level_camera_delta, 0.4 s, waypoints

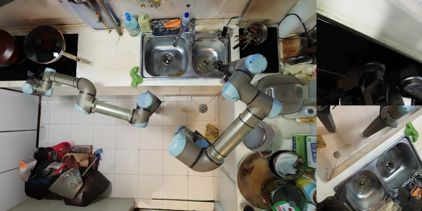R 247 1010 265, -21 96 15, -79 -26 56, 87. L -1186 1494 428, -32 73 60, -88 0 -47, 35. Camera 1530, -9 99 9, 100 9 0

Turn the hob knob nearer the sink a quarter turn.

R500500500500500500499 L500506500500500500499
